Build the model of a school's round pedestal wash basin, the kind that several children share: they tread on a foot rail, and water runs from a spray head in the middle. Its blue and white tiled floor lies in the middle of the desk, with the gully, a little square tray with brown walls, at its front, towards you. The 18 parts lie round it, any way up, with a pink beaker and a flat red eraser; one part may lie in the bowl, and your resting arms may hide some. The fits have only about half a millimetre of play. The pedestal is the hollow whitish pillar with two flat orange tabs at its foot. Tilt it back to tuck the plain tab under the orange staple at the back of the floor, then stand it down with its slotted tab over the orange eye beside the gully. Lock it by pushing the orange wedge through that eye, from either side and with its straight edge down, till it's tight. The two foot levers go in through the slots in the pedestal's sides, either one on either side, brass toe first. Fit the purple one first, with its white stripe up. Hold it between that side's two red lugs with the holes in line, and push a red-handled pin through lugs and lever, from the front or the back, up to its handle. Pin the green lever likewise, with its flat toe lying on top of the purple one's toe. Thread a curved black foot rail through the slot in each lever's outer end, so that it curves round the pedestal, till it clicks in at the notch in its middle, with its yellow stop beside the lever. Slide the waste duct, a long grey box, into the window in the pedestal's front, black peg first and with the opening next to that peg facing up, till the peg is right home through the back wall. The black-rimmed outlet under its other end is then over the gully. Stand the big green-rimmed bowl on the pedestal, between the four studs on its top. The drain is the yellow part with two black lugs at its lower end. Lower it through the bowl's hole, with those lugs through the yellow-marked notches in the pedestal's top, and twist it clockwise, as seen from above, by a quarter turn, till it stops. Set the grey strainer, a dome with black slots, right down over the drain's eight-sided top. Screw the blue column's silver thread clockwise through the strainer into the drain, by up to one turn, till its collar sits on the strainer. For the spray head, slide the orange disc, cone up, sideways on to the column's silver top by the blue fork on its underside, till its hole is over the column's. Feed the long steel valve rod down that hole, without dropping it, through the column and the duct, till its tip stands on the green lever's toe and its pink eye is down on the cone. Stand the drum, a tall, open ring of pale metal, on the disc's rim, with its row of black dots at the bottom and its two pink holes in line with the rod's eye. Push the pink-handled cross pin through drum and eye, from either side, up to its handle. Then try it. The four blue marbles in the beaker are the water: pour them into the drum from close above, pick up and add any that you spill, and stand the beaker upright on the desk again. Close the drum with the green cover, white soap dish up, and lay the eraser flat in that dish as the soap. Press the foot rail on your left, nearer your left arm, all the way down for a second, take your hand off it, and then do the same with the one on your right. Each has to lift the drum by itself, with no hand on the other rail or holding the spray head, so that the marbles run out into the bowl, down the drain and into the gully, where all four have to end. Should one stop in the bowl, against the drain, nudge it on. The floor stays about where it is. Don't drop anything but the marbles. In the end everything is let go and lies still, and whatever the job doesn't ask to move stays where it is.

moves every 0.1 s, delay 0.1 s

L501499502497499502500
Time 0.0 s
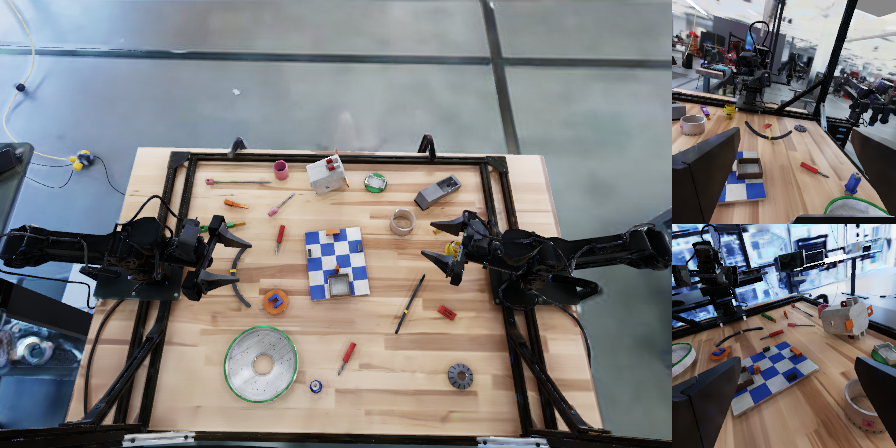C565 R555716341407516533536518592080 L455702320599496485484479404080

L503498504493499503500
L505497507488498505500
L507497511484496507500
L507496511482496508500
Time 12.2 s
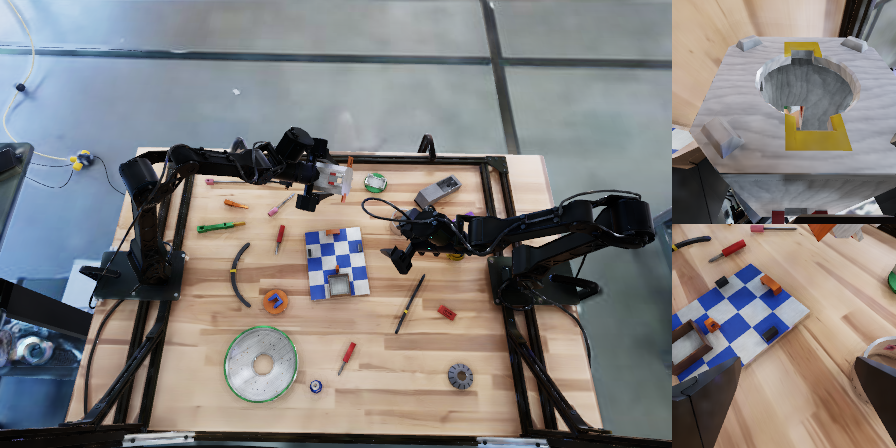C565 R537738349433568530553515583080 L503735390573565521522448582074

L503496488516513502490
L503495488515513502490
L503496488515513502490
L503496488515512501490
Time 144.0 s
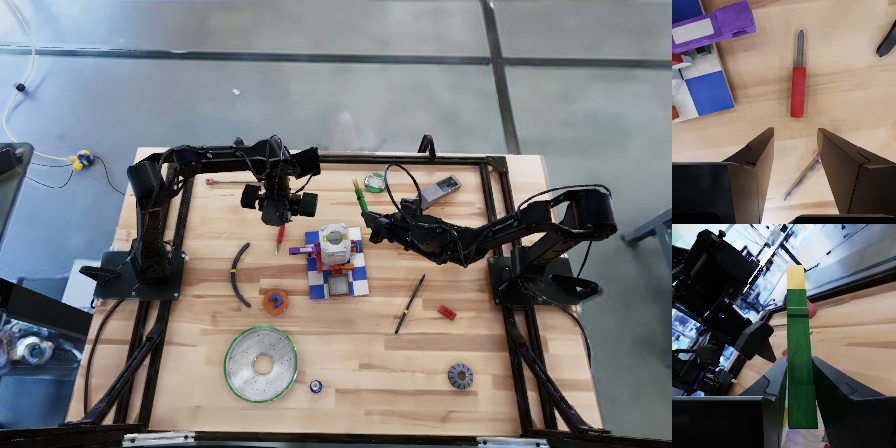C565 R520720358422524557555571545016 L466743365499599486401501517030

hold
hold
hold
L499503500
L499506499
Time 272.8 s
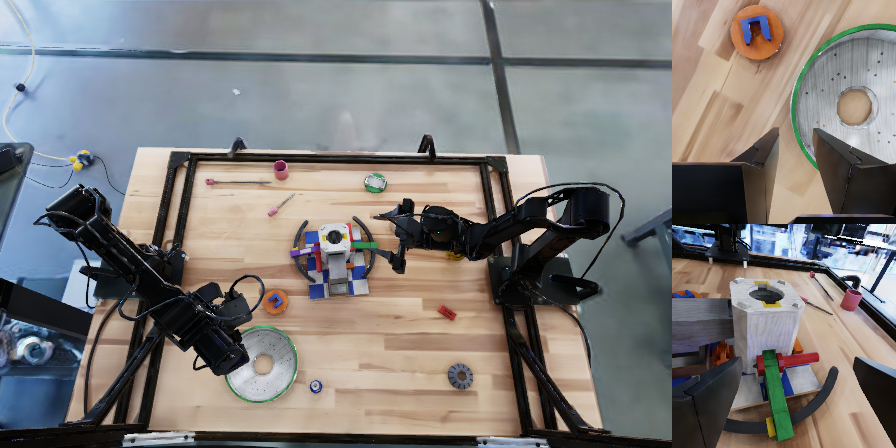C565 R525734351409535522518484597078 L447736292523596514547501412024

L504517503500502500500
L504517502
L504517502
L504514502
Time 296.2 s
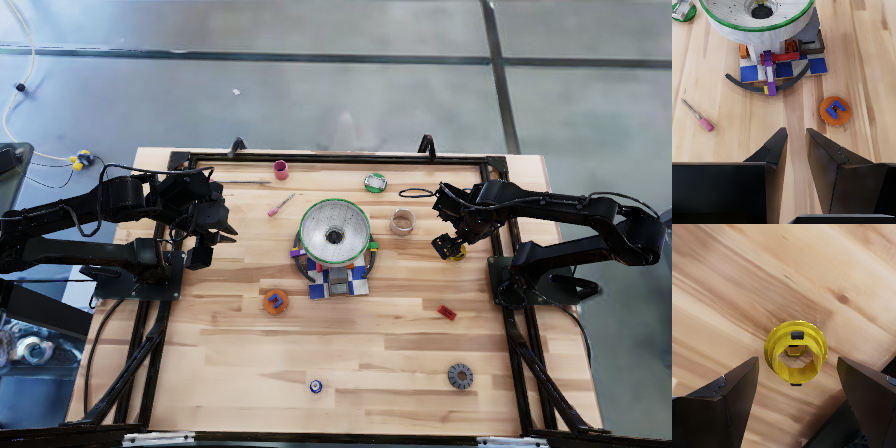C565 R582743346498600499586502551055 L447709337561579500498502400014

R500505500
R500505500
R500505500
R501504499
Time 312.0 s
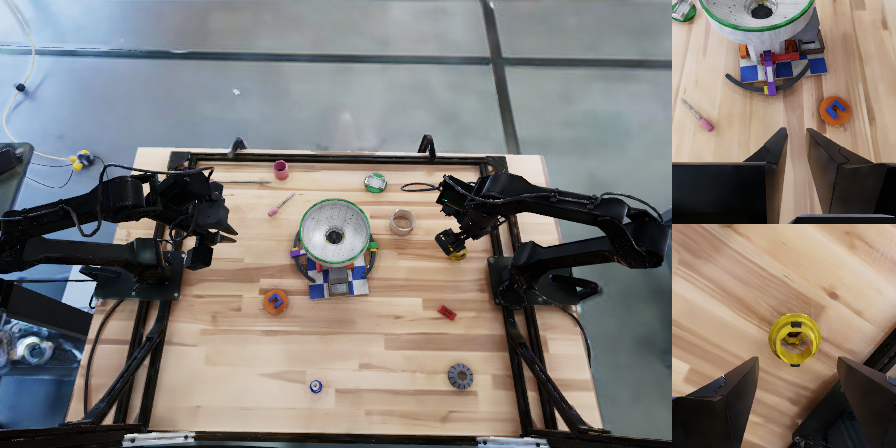C565 R583736346499600499586502552054 L447709337561579500498502400013

R500509501
R499509501
R500509500
R499508500
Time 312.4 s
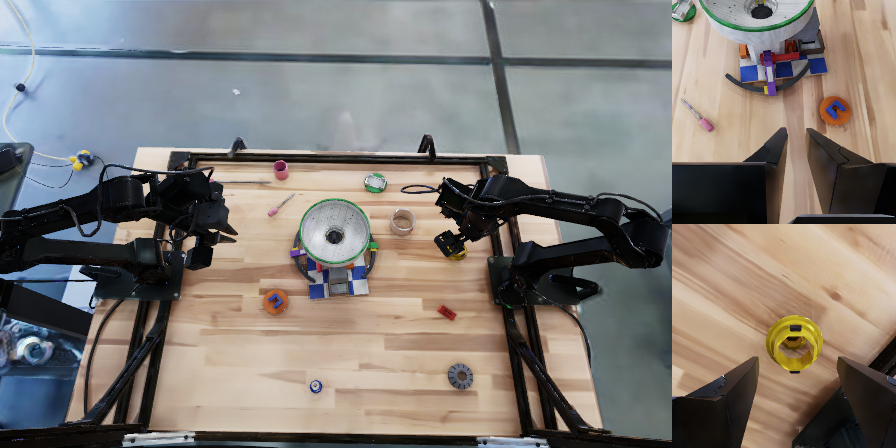C565 R583739346498600499586502552054 L447709337561579500498502400013

R500508500
R500507500
R500505500
R500505500
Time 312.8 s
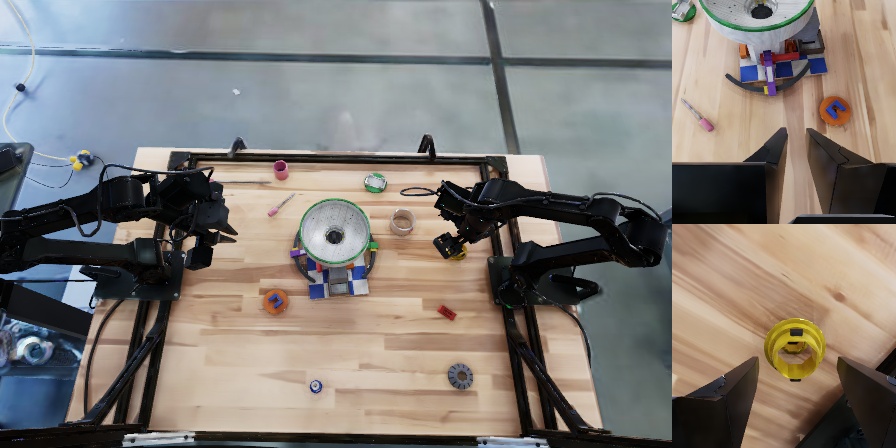C565 R583742346498600499586502552054 L447709337561579500498502400013

R500505500
R500505500
R500504500
R499504500
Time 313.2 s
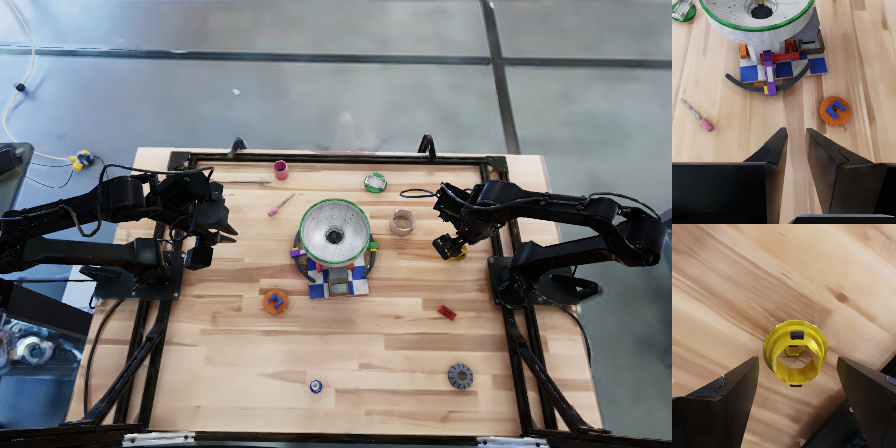C565 R583744346498600499586502552054 L447709337561579500498502400013

R499504500
R500505500
R500503500
R500504500
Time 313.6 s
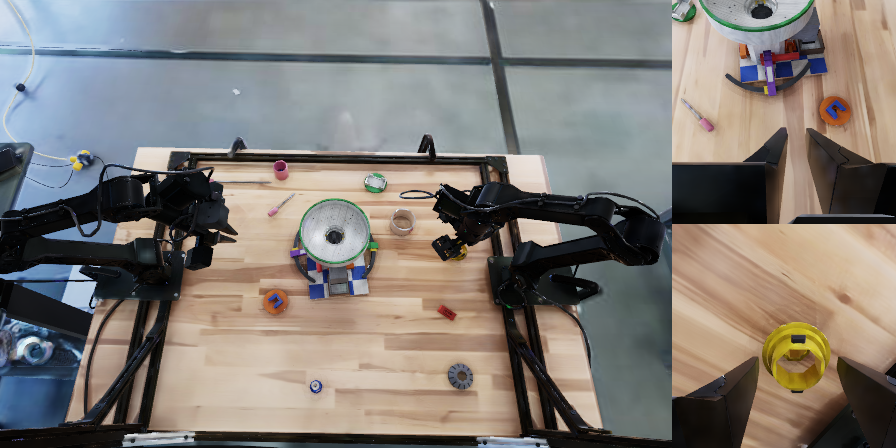C565 R583745346498600499586502552054 L447709337561579500498502400013

R499504500
R500504500
R500504500
R500504500
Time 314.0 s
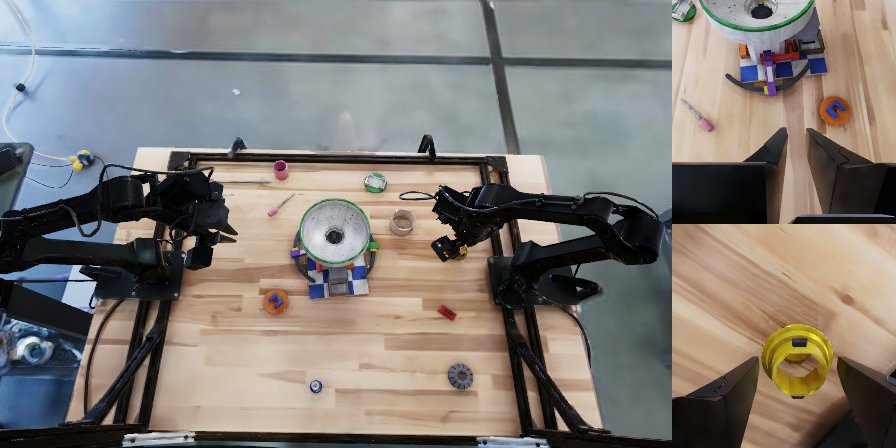C565 R583747346499600499586502552054 L447709337561579500498502400013

R499503500
R500501500500500500460
R500500500500500500460
R500500500500500500460
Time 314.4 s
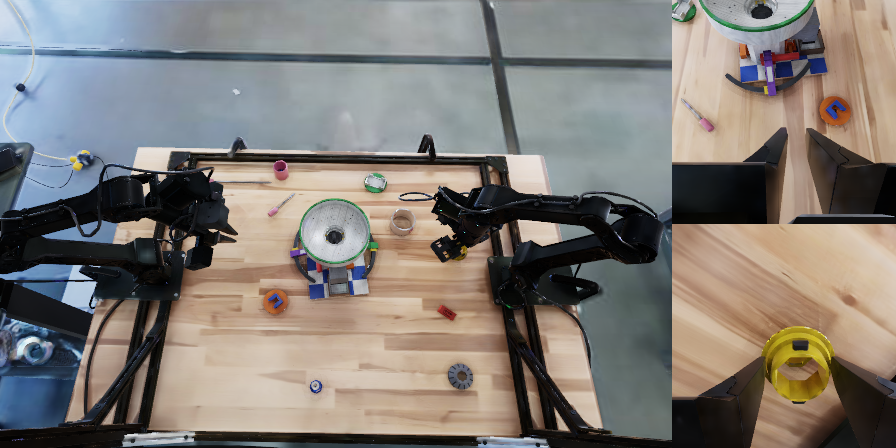C565 R583747346498600499586502552045 L447709337561579500498502400013

R500500500500499500460
R500500500500500500460
hold
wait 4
R500500500500500500514
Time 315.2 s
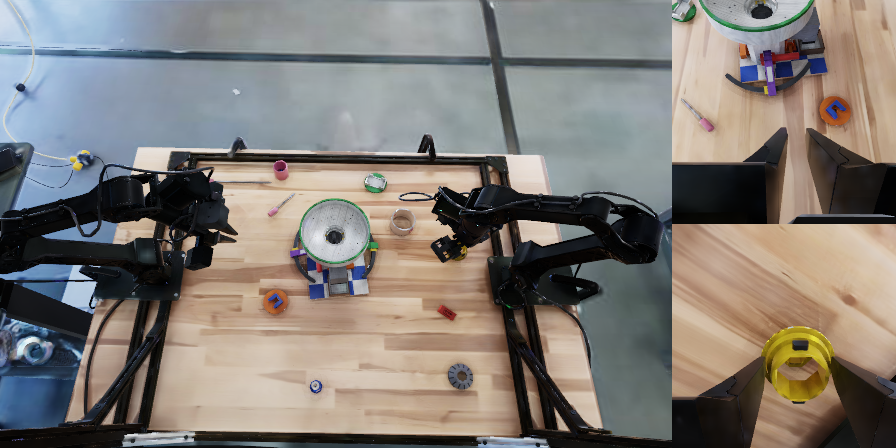C565 R583747346498600499586502552045 L447709337561579500498502400013

R500500500500500500511
R500500501500500500509
R500500501
hold
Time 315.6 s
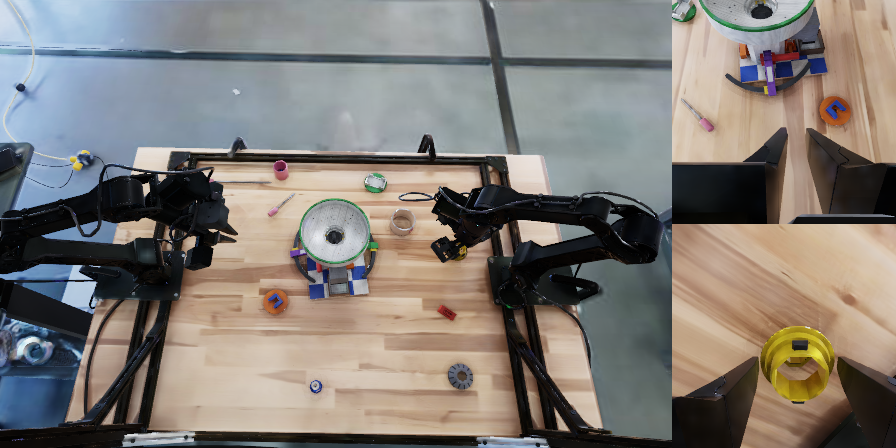C565 R583748346499600499586502551055 L447709337561579500498502400013

hold
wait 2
R500492500
R499485500
R500472500
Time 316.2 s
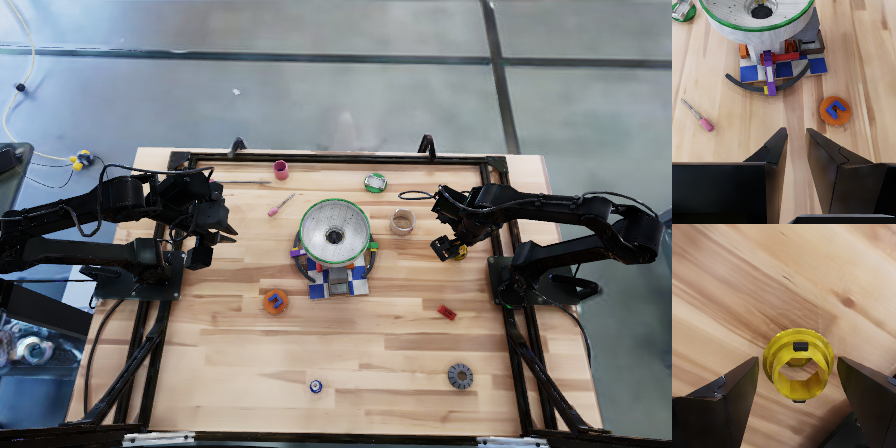C565 R582745346498600499586502552055 L447709337561579500498502400013

R501463499
R500475500
R501492500
hold
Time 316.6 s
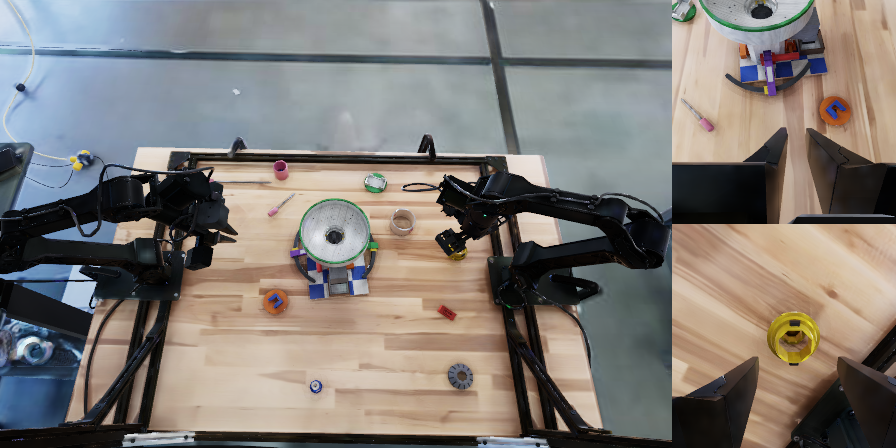C565 R583735346498600499585502552055 L447709337561579500498502400013

hold
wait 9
R500503500
R500506500
R501509500
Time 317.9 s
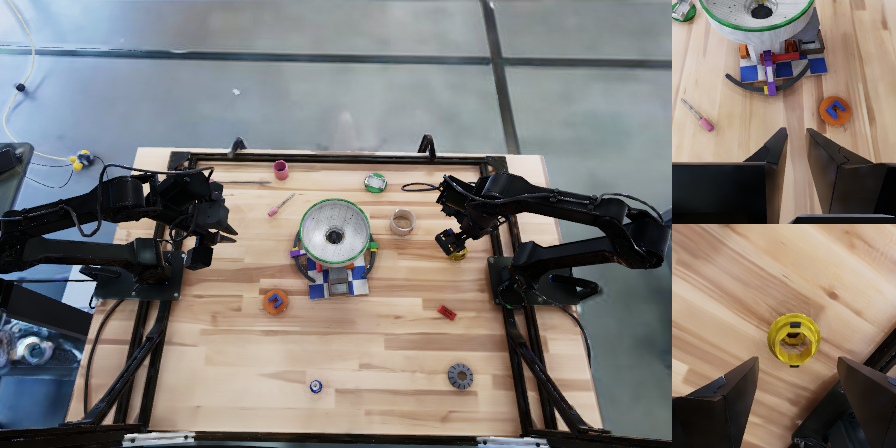C565 R583737346498600499586502552055 L447709337561579500498502400013

R500510500
R500509500
R500508500
R500508500
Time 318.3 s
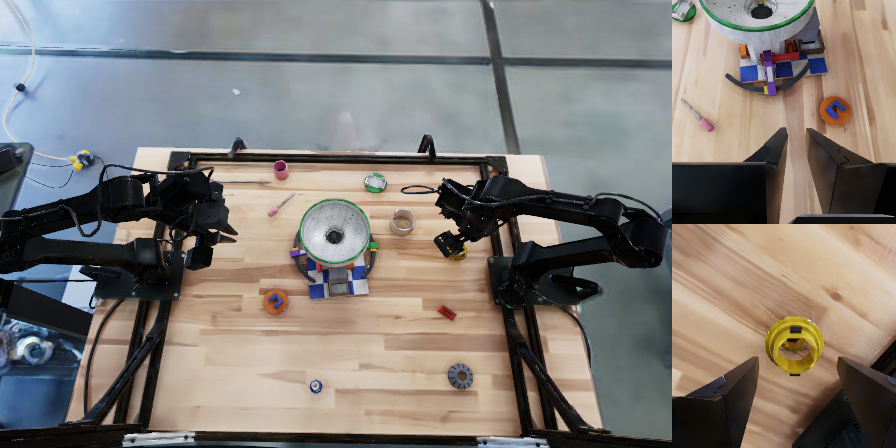C565 R583740346499600499586502551055 L447709337561579500498502400013

R500507500
R500505500
R500504500
R499504500
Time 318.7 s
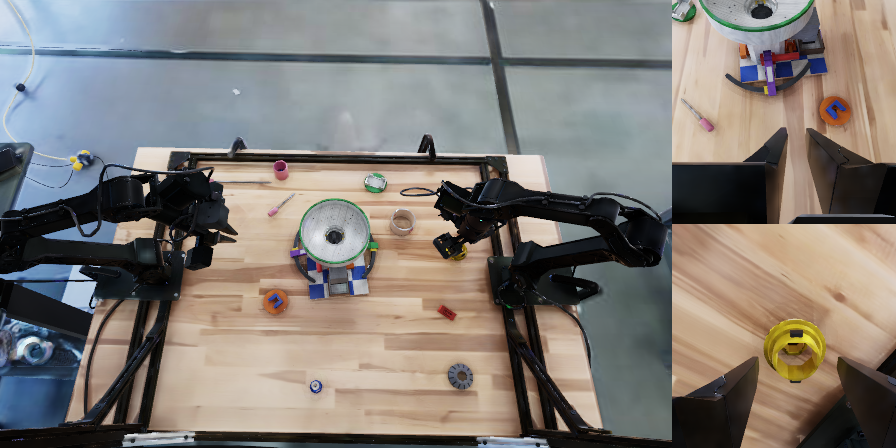C565 R583742346498600499586502552055 L447709337561579500498502400013

R500505499
R500505500
R500504500
R500505499
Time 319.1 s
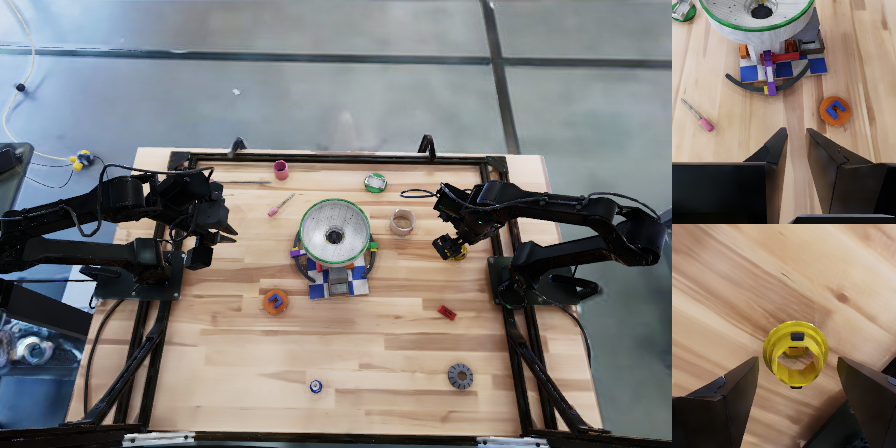C565 R583744346498600499586502552055 L447709337561579500498502400013

R500505500
R500503500
R500503500
R500504500
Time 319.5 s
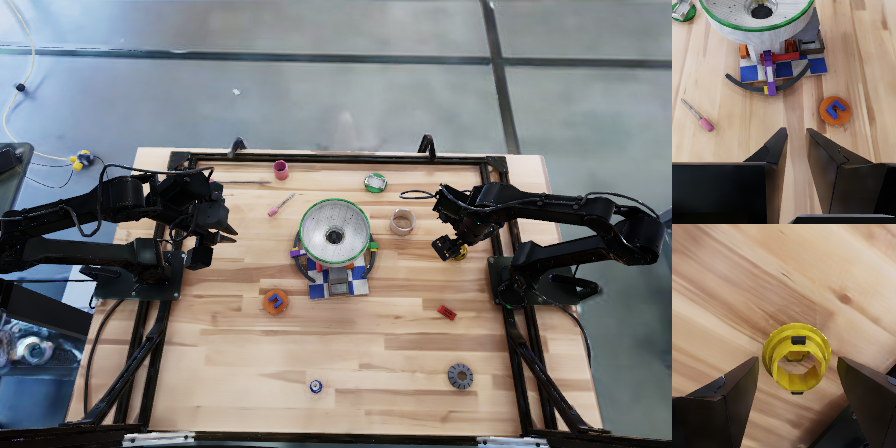C565 R583745346499600499586502552055 L447709337561579500498502400013

R500504500
R500504500
R500504500
R500503500
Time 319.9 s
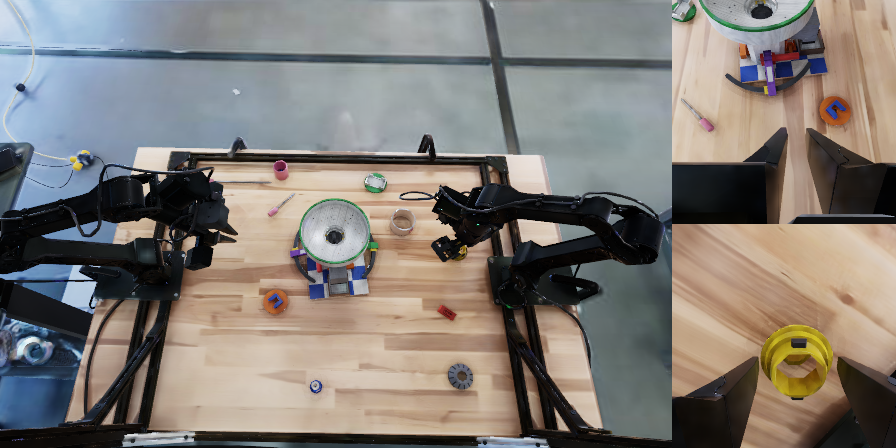C565 R583747346498600499586502552055 L447709337561579500498502400013

R500501500500500500460
R500500500500500500460
R500500500500500500460
R500500500500500500460
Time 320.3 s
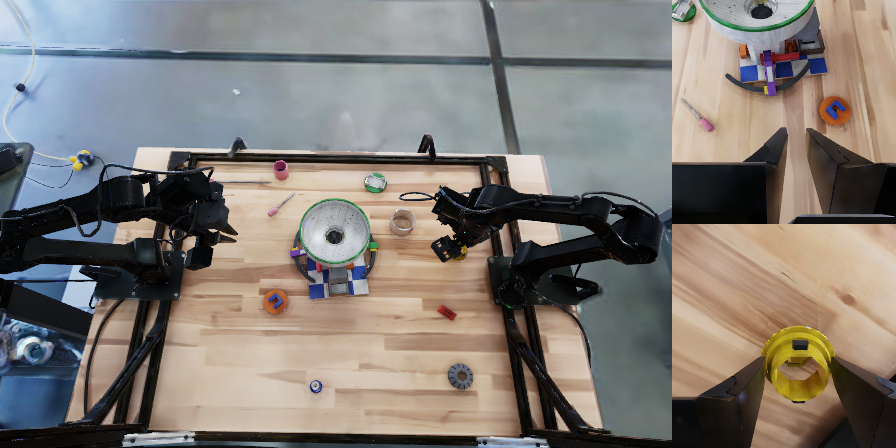C565 R583747346498600499586502552045 L447709337561579500498502400013

R500500500500499500460
hold
hold
hold
